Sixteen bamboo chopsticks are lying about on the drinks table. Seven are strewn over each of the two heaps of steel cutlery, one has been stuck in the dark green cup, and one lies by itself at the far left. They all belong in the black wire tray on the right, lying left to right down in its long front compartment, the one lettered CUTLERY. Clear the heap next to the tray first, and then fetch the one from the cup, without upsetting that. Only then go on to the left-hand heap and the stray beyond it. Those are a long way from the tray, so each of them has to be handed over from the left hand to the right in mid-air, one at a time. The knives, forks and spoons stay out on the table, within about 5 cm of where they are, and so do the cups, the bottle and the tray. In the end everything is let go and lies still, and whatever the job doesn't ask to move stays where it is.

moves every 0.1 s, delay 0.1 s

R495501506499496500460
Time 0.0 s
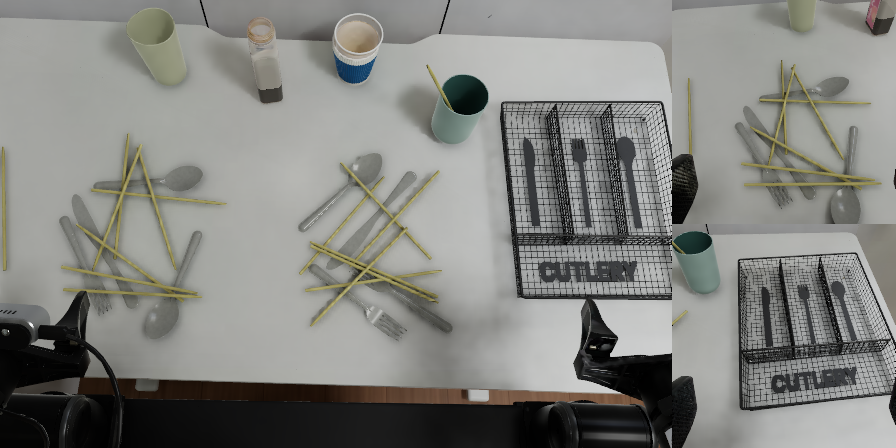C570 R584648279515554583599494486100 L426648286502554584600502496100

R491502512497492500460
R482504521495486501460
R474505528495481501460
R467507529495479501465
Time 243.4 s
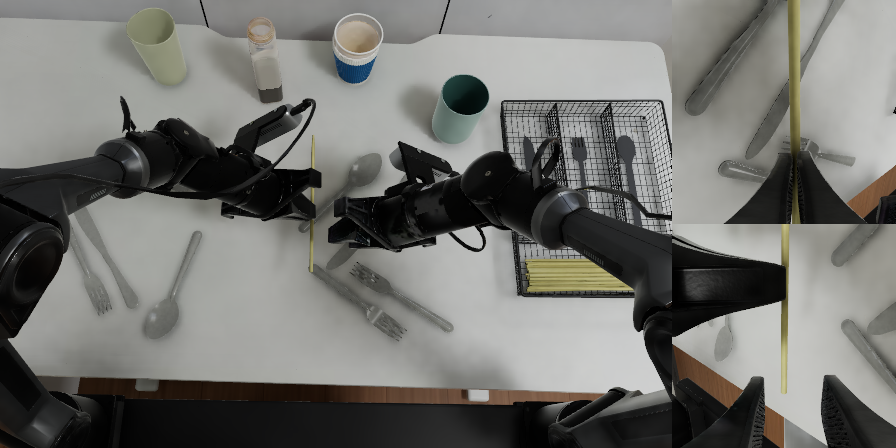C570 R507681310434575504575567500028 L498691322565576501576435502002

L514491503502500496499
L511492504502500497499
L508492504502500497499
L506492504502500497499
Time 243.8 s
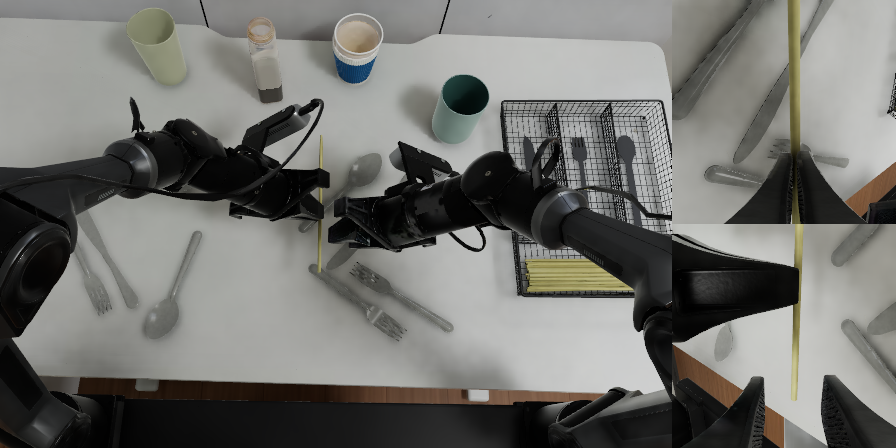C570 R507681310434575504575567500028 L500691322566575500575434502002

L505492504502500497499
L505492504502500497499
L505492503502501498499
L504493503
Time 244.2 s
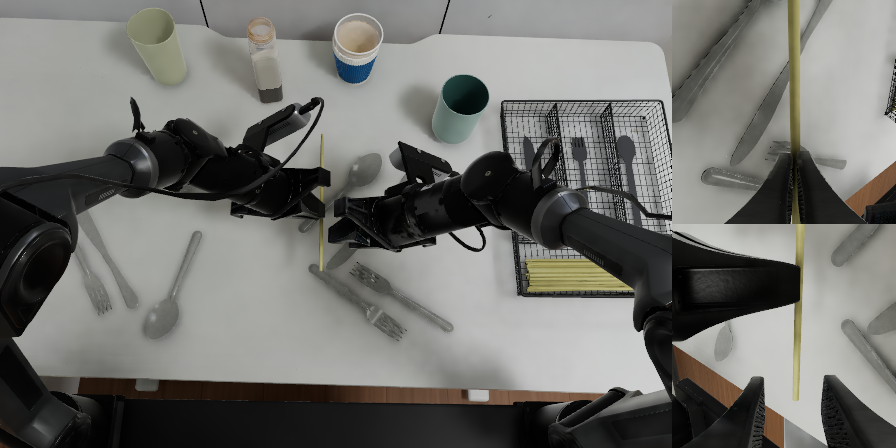C570 R507681310434575504575567500028 L501690322567575501575433502002

L503495502
L501497500
L501498499
L501498498
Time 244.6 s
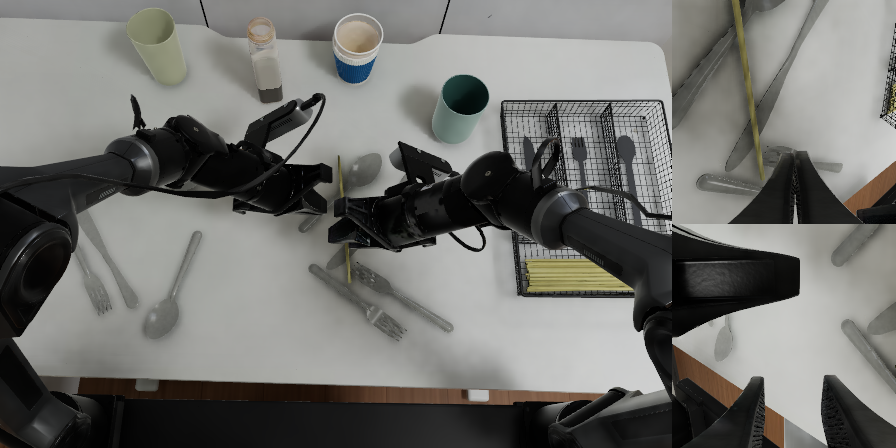C570 R507681310434575504575567500028 L502689323567574502574433501000

L501498498
L500498499
L500498499
hold
hold
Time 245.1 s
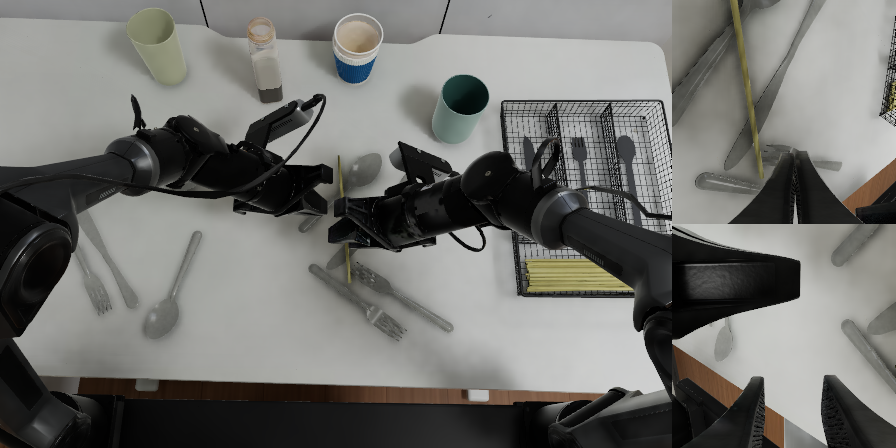C570 R507681310434575504575567500028 L502689323567574501574433501000

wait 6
L490492500500499500517
L480483500500499500517
L467486500499499502511
L458495500498499506500
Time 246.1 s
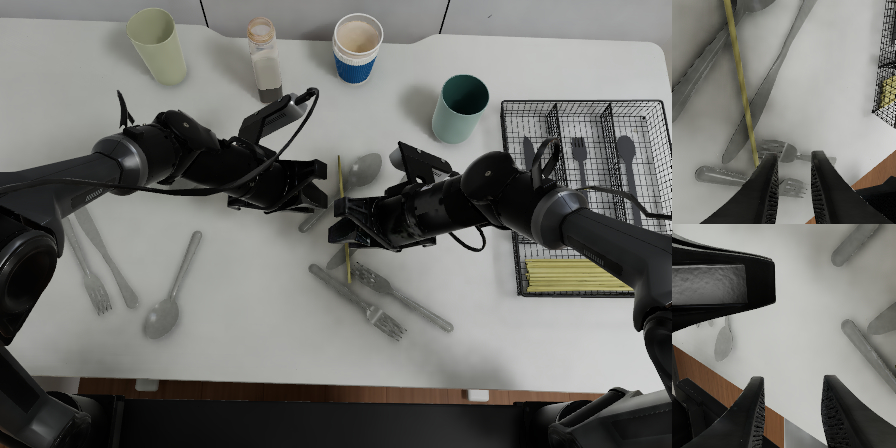C570 R507681310434575504575567500028 L499685323568573502573432499016

L454502499497499508500
L466504497498499506500
L466506497498499508500
L462508499498498510500
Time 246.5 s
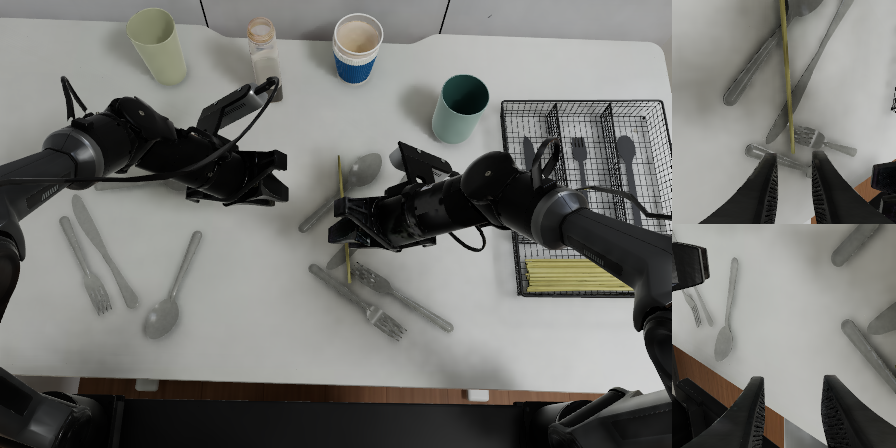C570 R507681310434575504575567500028 L486683325563577503577436501017

L456509499497498512500
L464509499497497509500
L464509499497497509500
L461509499498498510500
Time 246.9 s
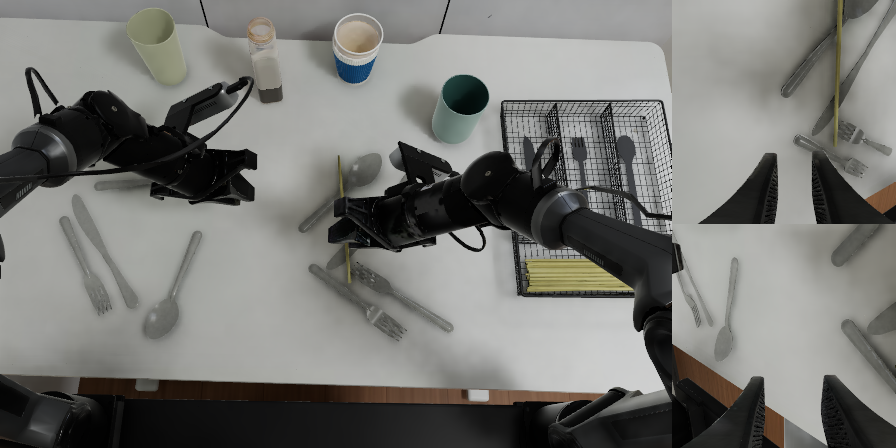C570 R507681310434575504575567500028 L474685326555583503583445503017

L455509499497498512500
L464508499498498510500
L464508499498498510500
L461507501498497510500
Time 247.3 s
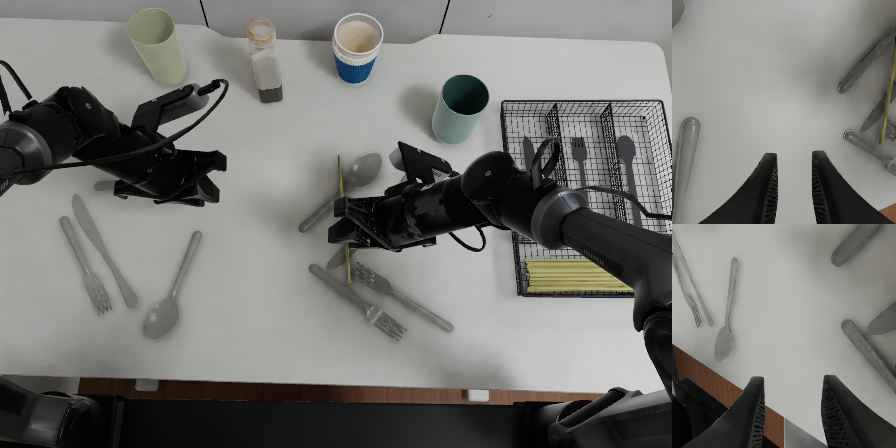C570 R507681310434575504575567500028 L462687326545589503589454505017

L456508502498497512500
L465506502499497509500
L465506502499498509500
L461506503499498510500
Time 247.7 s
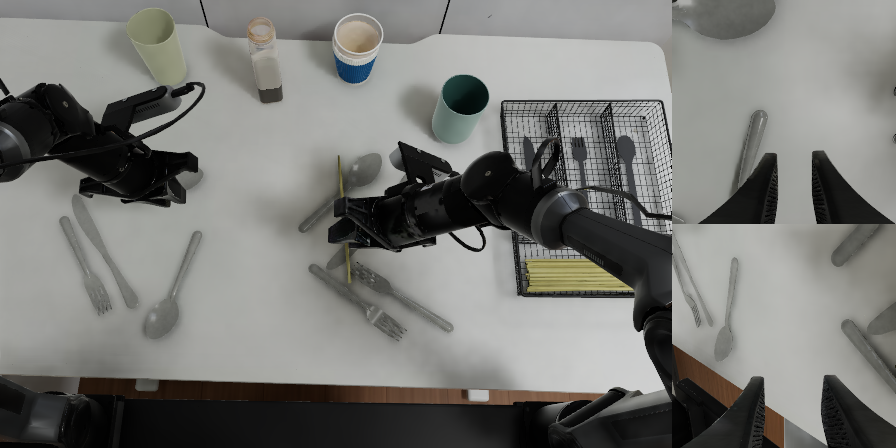C570 R507681310434575504575567500028 L450689327536593502593464507017

L455507503499497512500
L465506502499497510500
L464507502498498510500
L461508503498498510500
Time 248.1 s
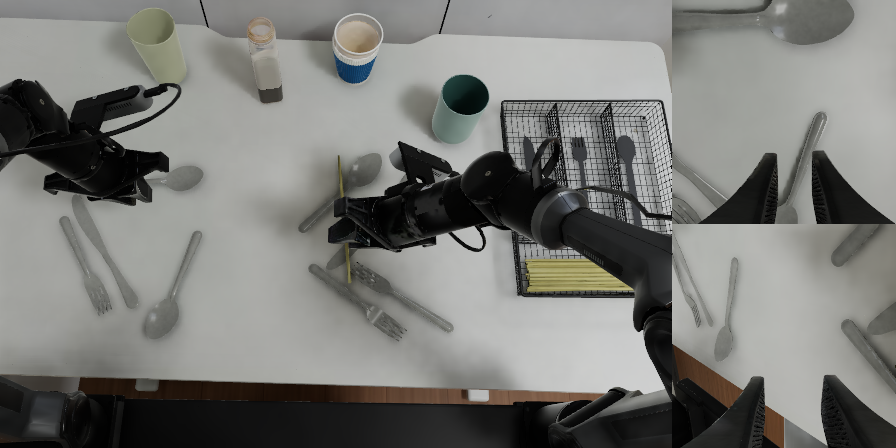C570 R507681310434575504575567500028 L437690328525597503596475509017

L455510503498497511500
L464510501498497509500
L464511501497497510500
L460511503498497511500
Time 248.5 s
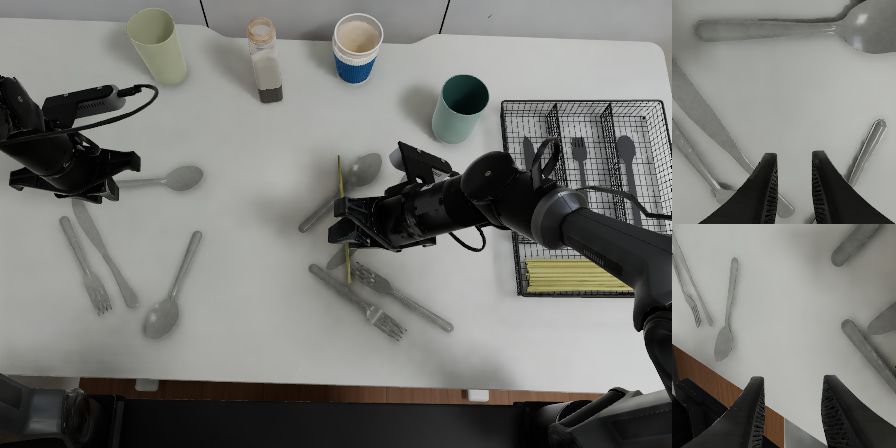C570 R507681310434575504575567500028 L425691329515599503598485510017

L455511504498497512500
L463510503499498509500
L463510503499498509500
L460511504499497510500
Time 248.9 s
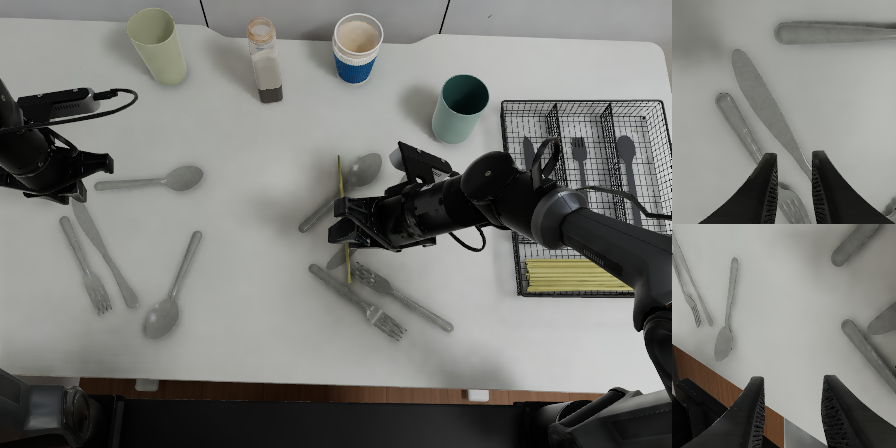C570 R507681310434575504575567500028 L413692329504600500599496512017

L454511506499497512500
L463510505500497510500
L463510505500498510500
L460510506500498511500
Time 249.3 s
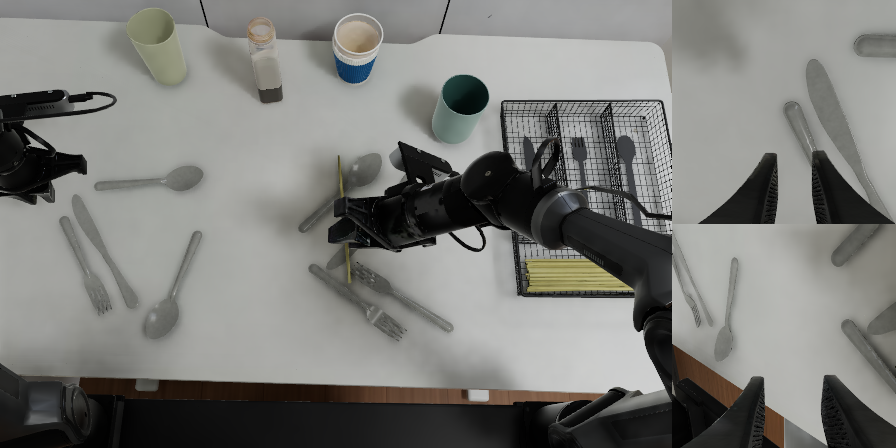C570 R507681310434575504575567500028 L401694329493600499599507515017

L454511506500497512500
L463510506500498510500
L463510505500498510500
L460510505500498510500
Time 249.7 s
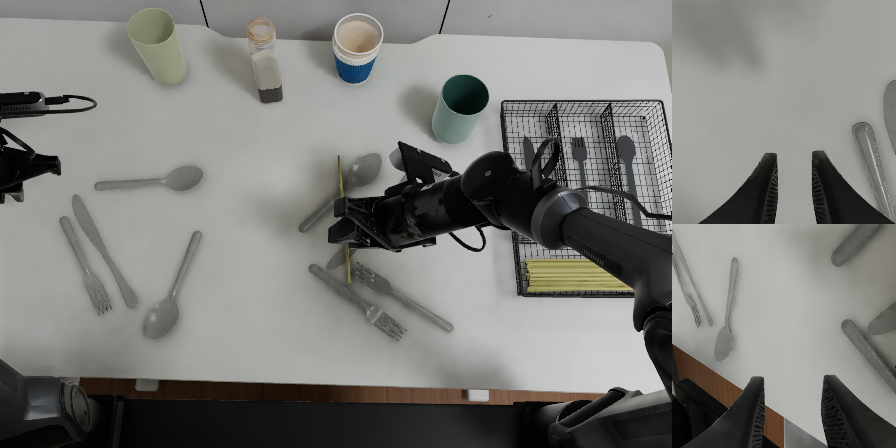C570 R507681310434575504575567500028 L389695331482598498597518516017

L456510506500497511500
L463509505500498509500
L469509505501499507500
L473509505501499505500
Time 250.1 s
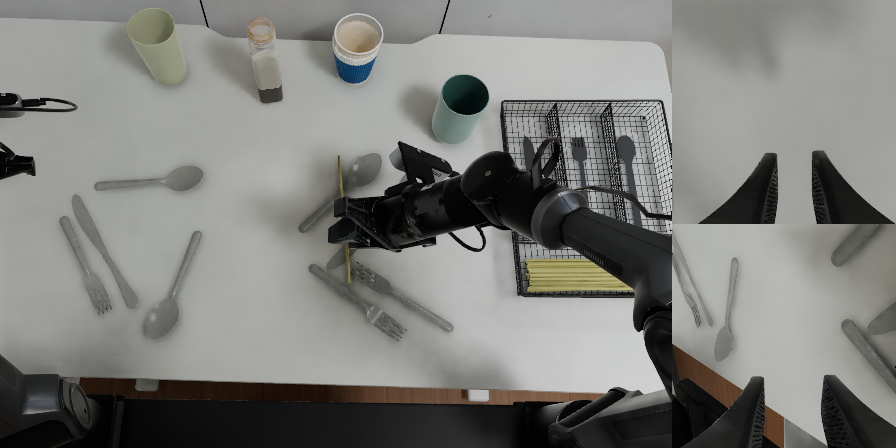C570 R507681310434575504575567500028 L376697332472596496594528518017

L475509505501499504500
L479508504501500503500
L482508504501500503500
L486508504
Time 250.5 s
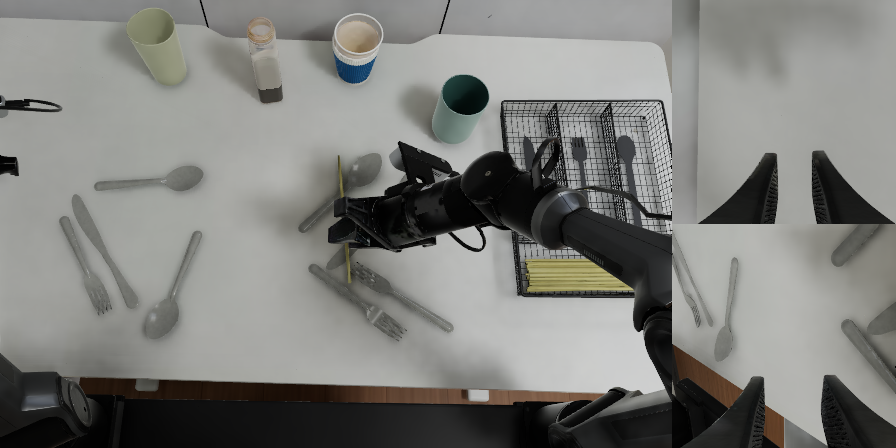C570 R507681310434575504575567500028 L369698332468595496593532519017

L487507504
L488507504501500502500
L488507504
L488507504
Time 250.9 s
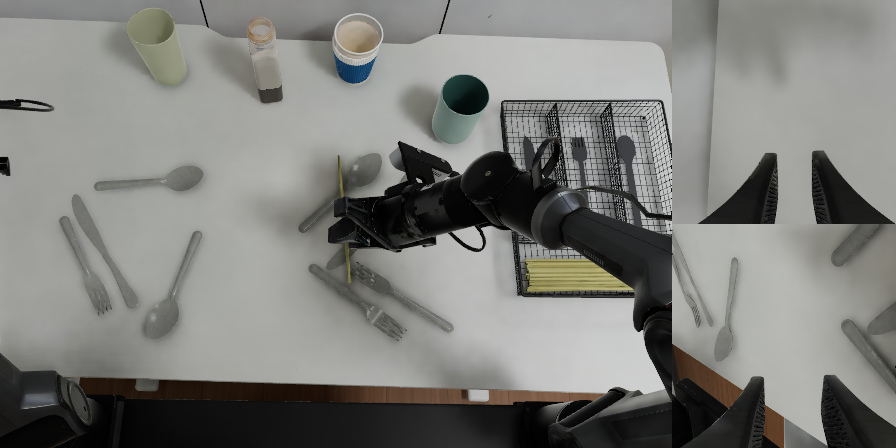C570 R507681310434575504575567500028 L366698333467594496592533520017

L491507503
L494506503
L496506503
L496506503
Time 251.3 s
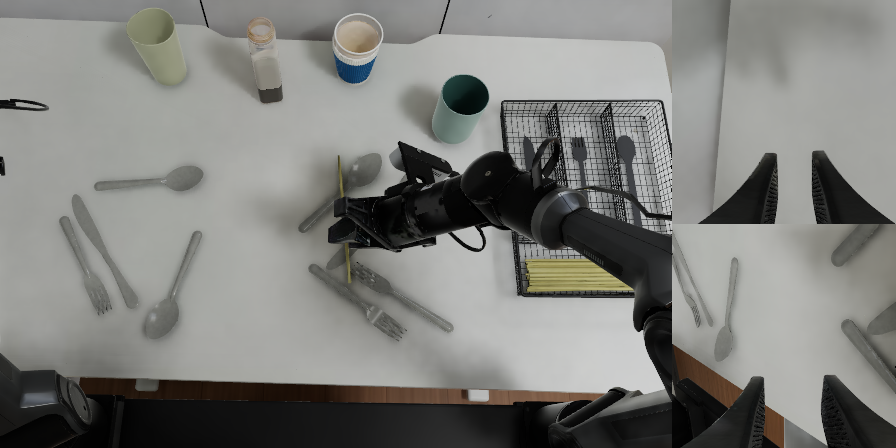C570 R507681310434575504575567500028 L364699333466594496592534521017

L496506503
L497507503
L498505502
L498503501
hold
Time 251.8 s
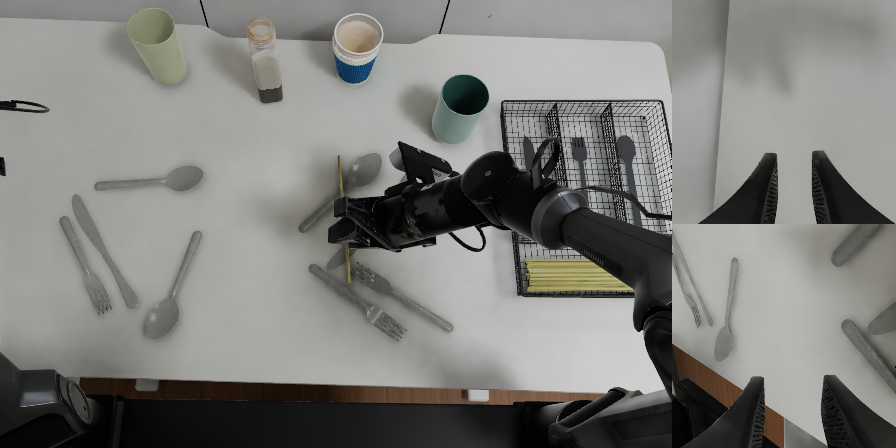C570 R507681310434575504575567500028 L364700333466594497592534520017

hold
hold
hold
R512501500 L513500500
R524502500499500498500 L525499500
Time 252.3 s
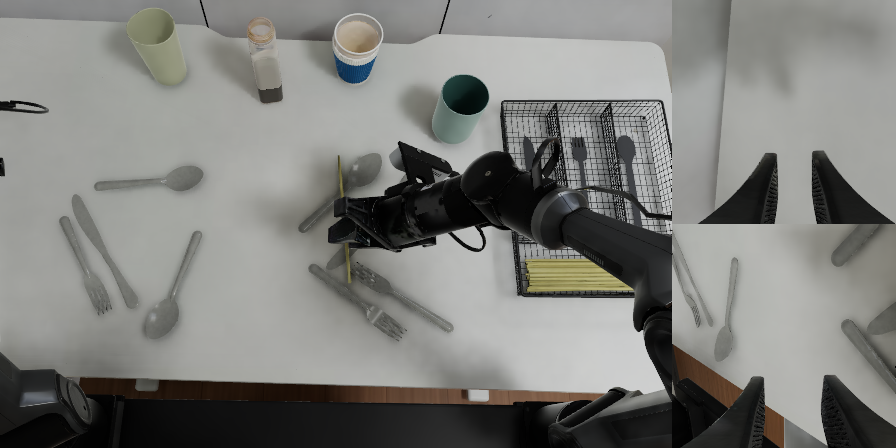C570 R507681310434575504575567500028 L363700333466594497592534520017

R536503500499500496500 L538499499500500499500
R543504500500499494500 L545496500501500498500
R546505499500499492500 L547494501502500498500
R532504498500499494500 L533495500
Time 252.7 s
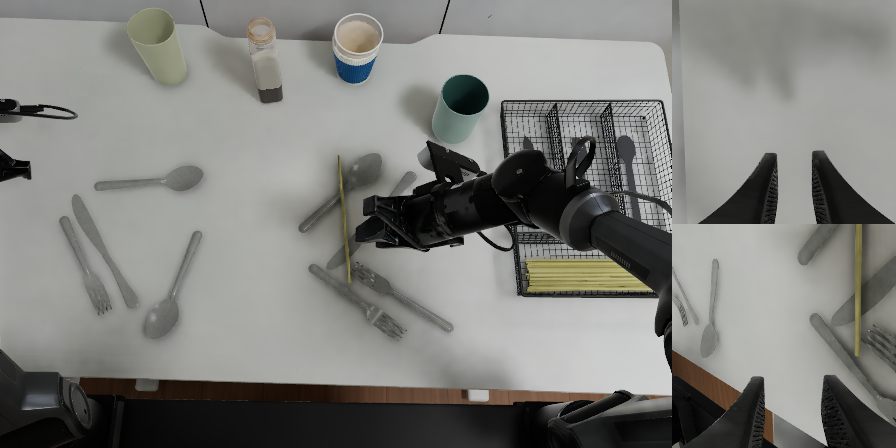C570 R518681310436577504577564499028 L374701333467594496593533517017

R532504498500499494500 L534496499502499497500
R537505498499499494500 L539496499502499496500
R544505498499499493500 L545496498502498496500
R534505498499499494500 L536496499502498497500
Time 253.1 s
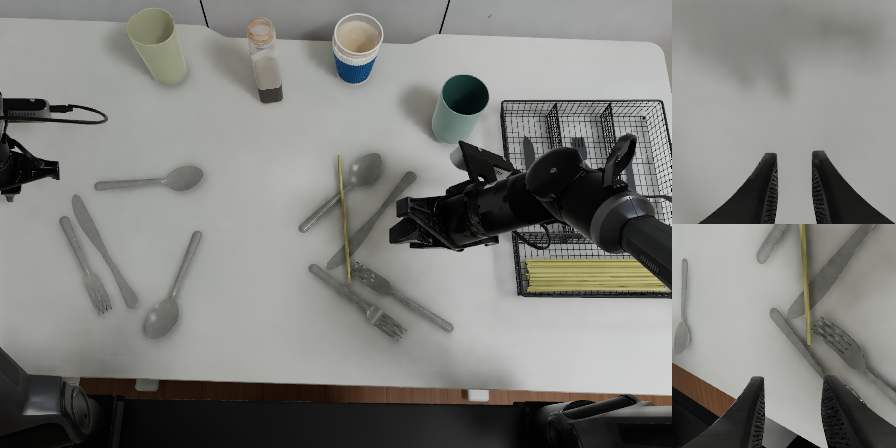C570 R529682310441581503581559499028 L385700333468595498594532516017

R534504497500498494500 L536496497501498496500
R538504498500498494500 L540496497501498496500
R544505498500498493500 L546496496501498496500
R533505497500498494500 L536496496501498496500
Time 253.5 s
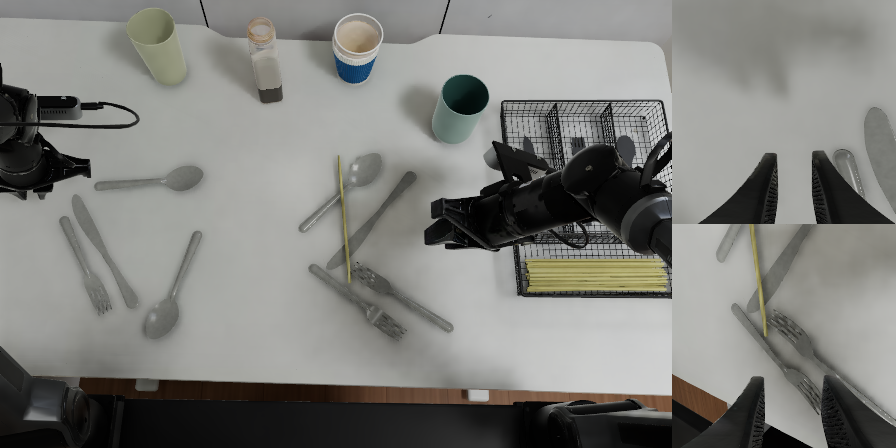C570 R541683309446584503584554499028 L396700334471596500595528515017

R534504497500499494500 L536496494500498496500
R538504498499499493500 L540496493500498496500
R545504498499499492500 L546496493500498496500
R534503499500498494500 L535497493499498497500
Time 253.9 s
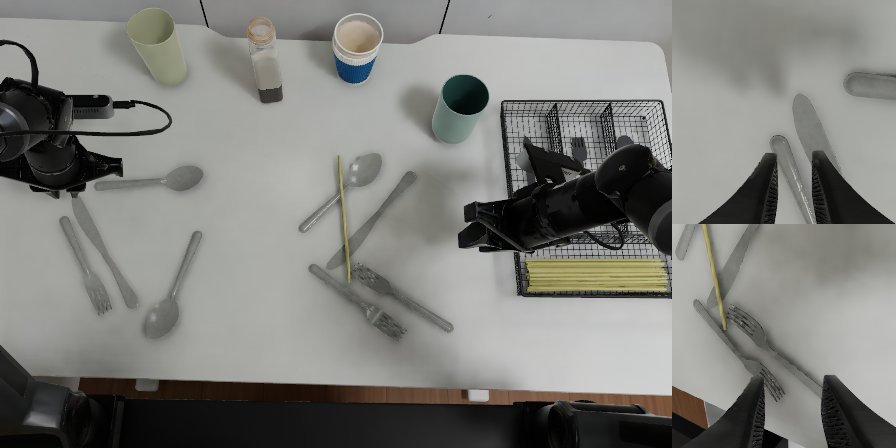C570 R552684308451587502587549498028 L408700334474597502596525514017

R533502501501498495500 L535497493499498497500
R536502502501498495500 L539496493499498496500
R543502502500498494500 L545496493500498496500
R533503501500498495500 L535496493500498496500
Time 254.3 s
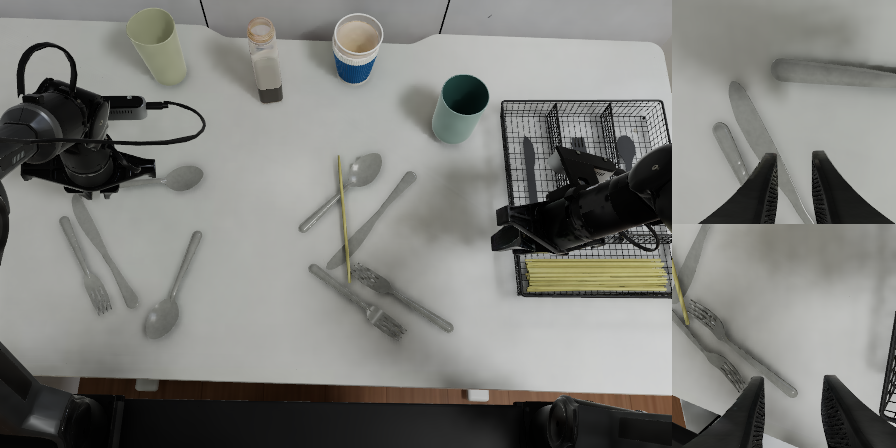C570 R563684308456590502590544498028 L420700333477597502597522513017

R519503500499499497500 L535495494500498496500
R508503499 L538495494500498496500
R504502500 L544495494500498496500
R504502500 L535494496500498497500
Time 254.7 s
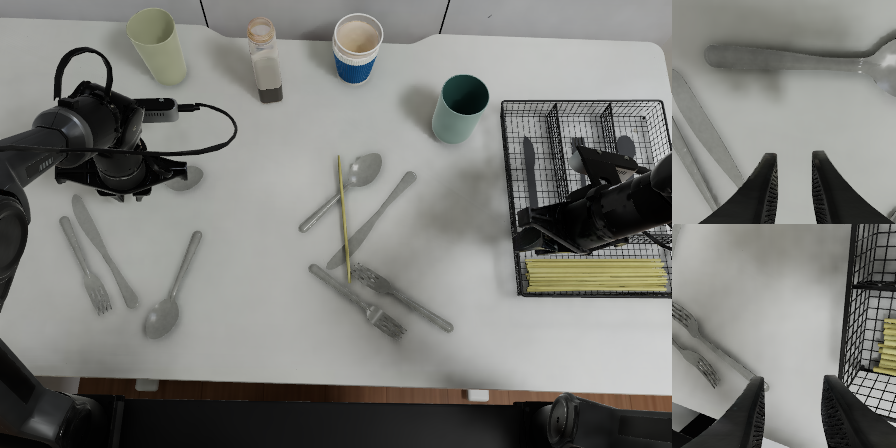C570 R569685308459591502591541499028 L432700332481598503597519512017

R504502500 L535495496500498497500
R504502501 L538496495499498496500
R503502501 L545497494499498496500
R502502500 L534498493498498497500
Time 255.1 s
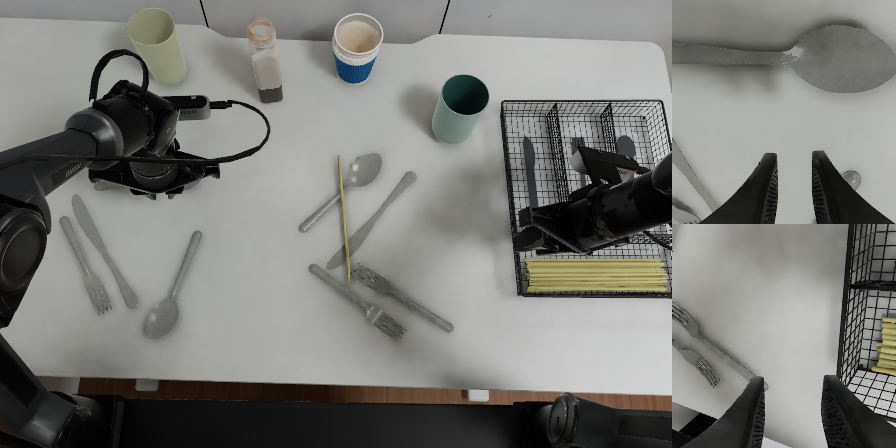C570 R569685308459591502591541499028 L444698333484599506598515512017

R501501500 L534499493498498497500
L537500493498498497500
L543500493498498497500
L533500493498498497500
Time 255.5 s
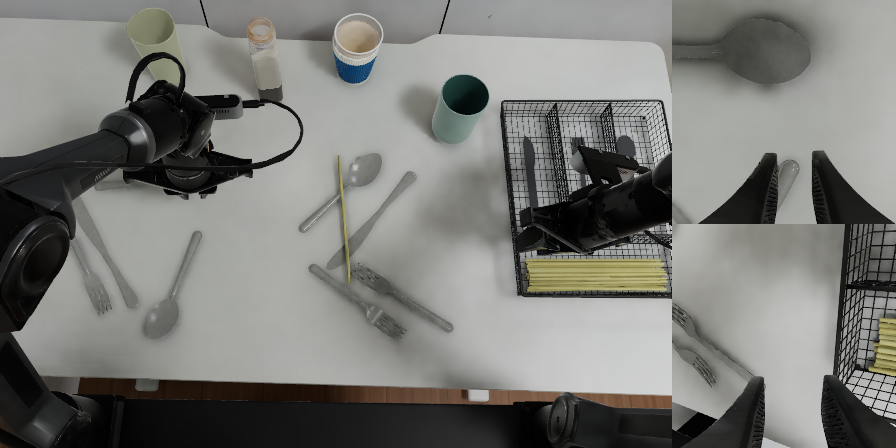C570 R570685308459591501591541499028 L455698333487599506599512511017

L533499492498498497500
L537499492498499497500
L544499493498499497500
L533500492498499498500
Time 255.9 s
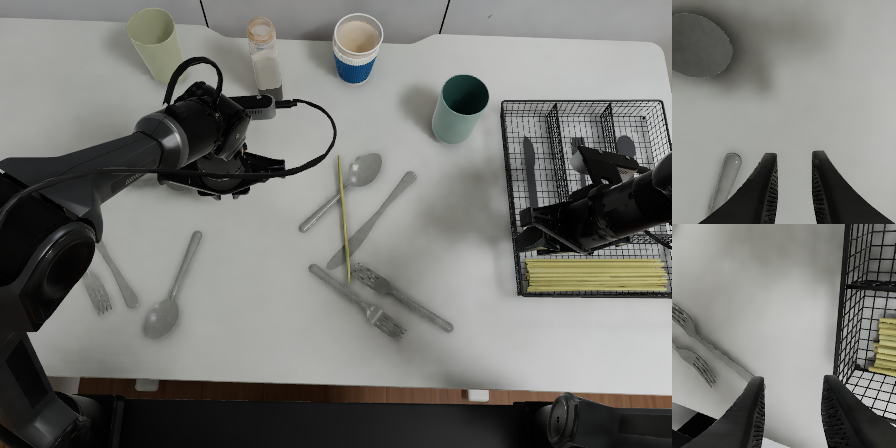C570 R570685308459591501591541499028 L467698332491599507599509510017

L533500492498498498500
L536499492498498497500
L543499492498499497500
L532499492498499497500
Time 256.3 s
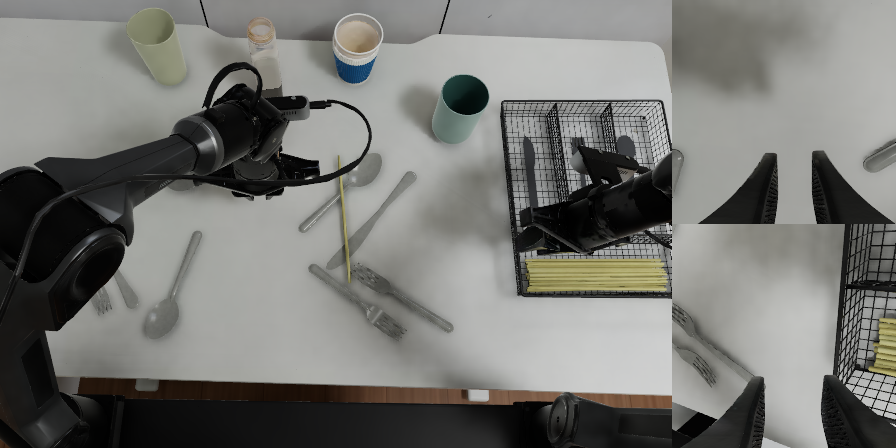C570 R570685308459591501591541499028 L479698332494599508599506510017

L532499492498499498500
L536499492497499498500
L540499492497499497500
L532499491497499497500
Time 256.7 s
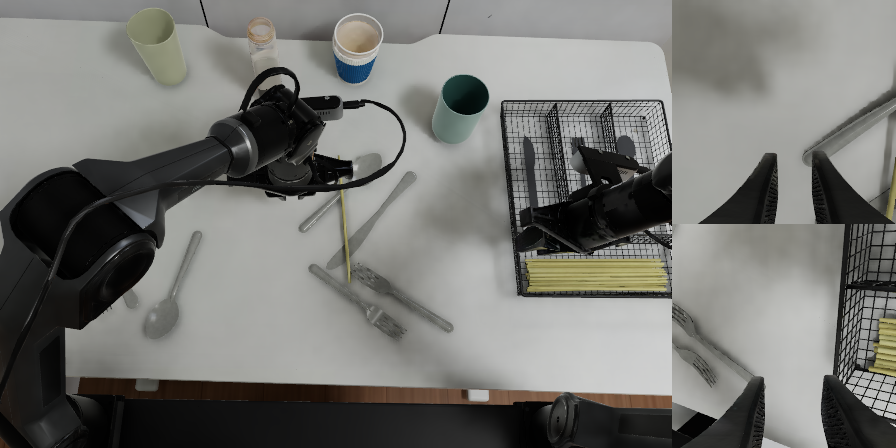C570 R570685308459591501591541499028 L491698332497600509600503508017

L527500491498498498500
L523500492498498500500
L522500492497498500500
L518499492
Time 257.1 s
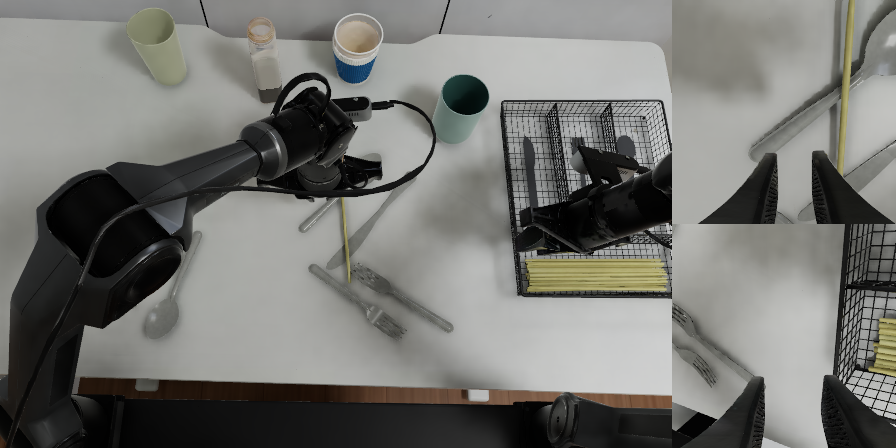C570 R570685308459591501591541499028 L500698332499600509600500508017

L514499492
L512499492
L511499491498499500500
L510499491
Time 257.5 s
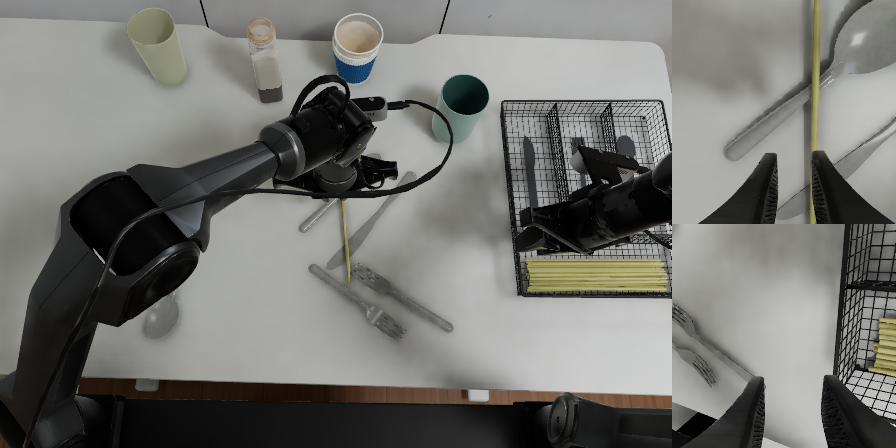C570 R570685308459591501591541499028 L504698332499600509600500508017

L510499492
L510499493
L506500493
L503500492
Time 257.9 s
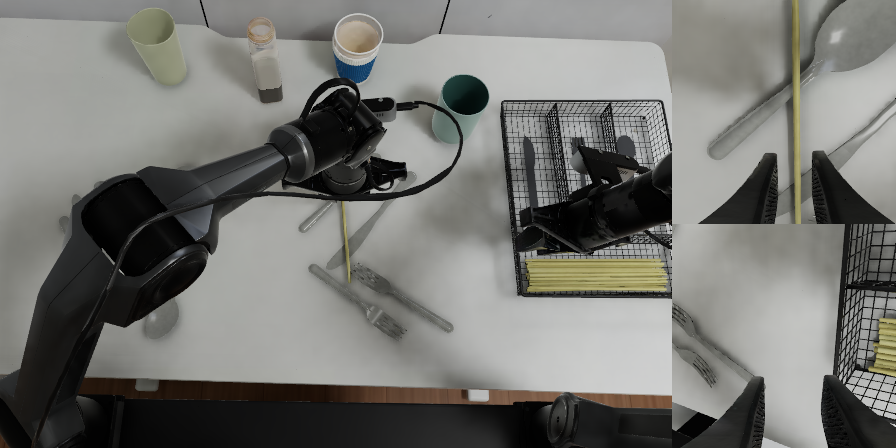C570 R570685308459591501591541499028 L507698331500600509600499508017

L502500492
L502499492
L501499492
L501499493
L501499494
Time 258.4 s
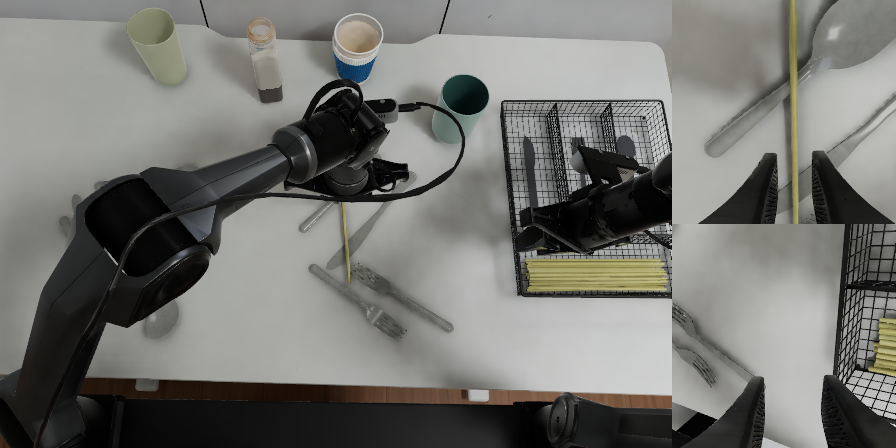C570 R570685308459591501591541499028 L508698331499600509600500509017

L501499496
L501499498
hold
hold
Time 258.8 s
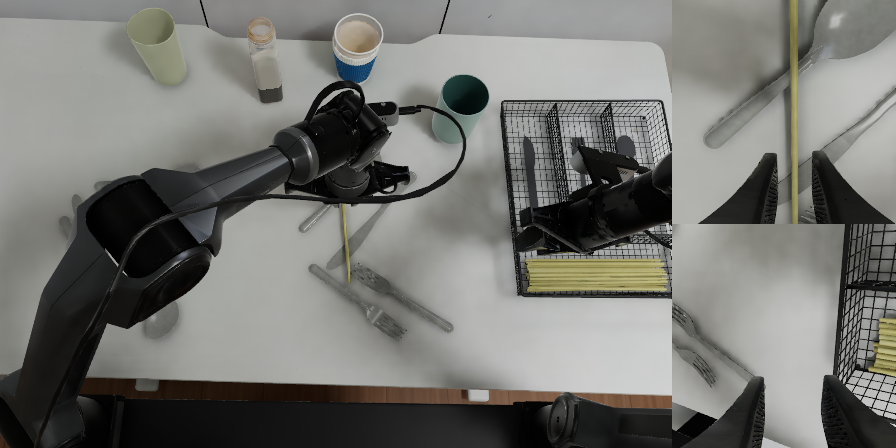C570 R570685308459591501591541499028 L508698329499600507600501509017

hold
L501512499
L502522497
L502528496
L502525497
L501521500
L501518501
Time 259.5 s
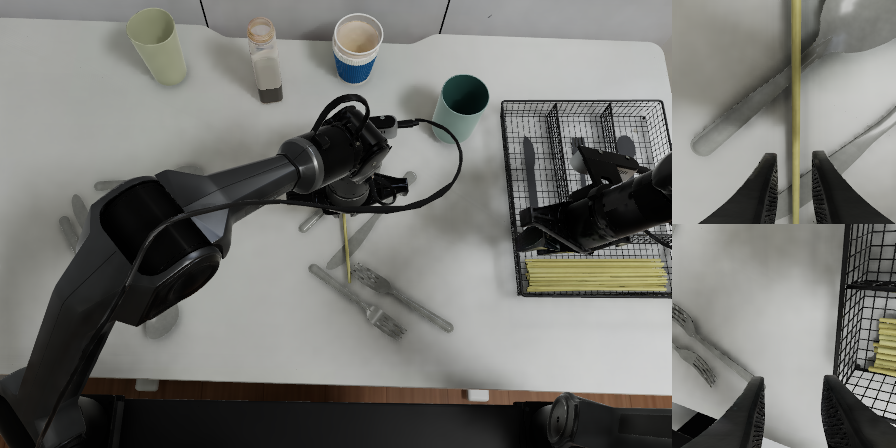C570 R570685308459591501591541499028 L508705328498600506600502510017

L500517501
L500515501
L500514501
L500513501
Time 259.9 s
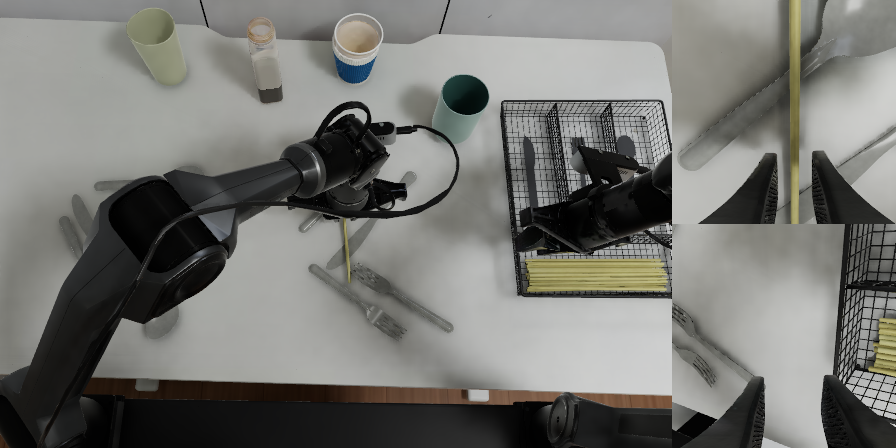C570 R570685308459591501591541499028 L508709328498600506600501510017

L500513501
L499513501
L499510501
L499507501
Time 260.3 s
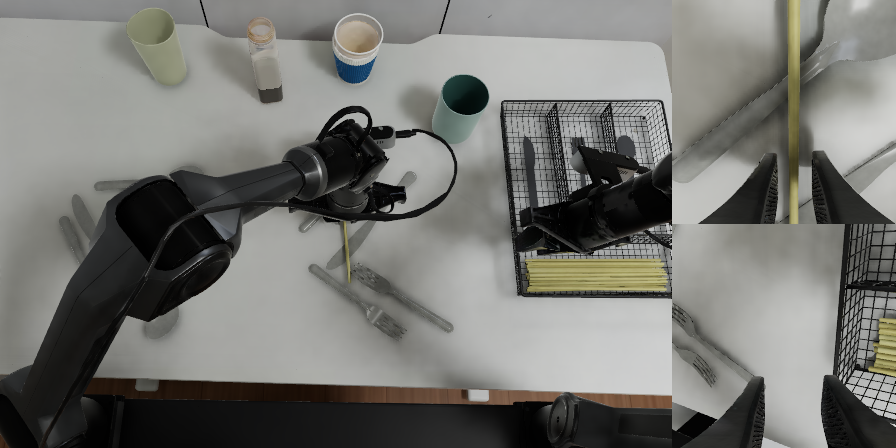C570 R570685308459591501591541499028 L508712328498600506600501510017

L499505501
L499504501
L499504501
L499503501
